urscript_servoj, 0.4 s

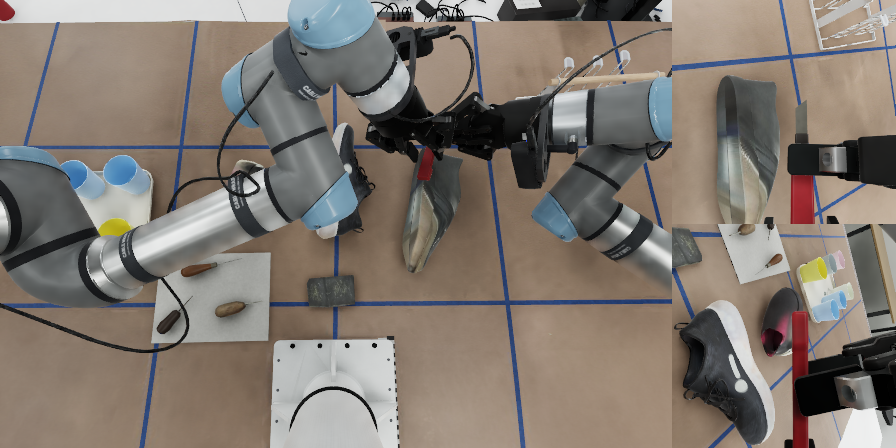R joints 48 -76 105 -20 126 -64, 469 -180 297, 21 80 -57, 33 49 81, 10. L joints -35 -152 -88 -105 -128 -69, 425 -156 311, -9 -53 -85, -20 -82 53, 40. Camera 150 0 859, 27 -1 -96, -1 -100 1
servoj([0.8459, -1.3177, 1.8318, -0.3435, 2.1940, -1.1113]) # right
rq_move(225) # right
servoj([-0.6156, -2.6531, -1.5305, -1.8293, -2.2357, -1.1981]) # left
rq_move(139) # left

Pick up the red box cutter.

servoj([0.8504, -1.3107, 1.8281, -0.3436, 2.1968, -0.4199]) # right
rq_move(255) # right
servoj([-0.6594, -2.7002, -1.5075, -1.7497, -2.2658, -1.1414]) # left
rq_move(140) # left
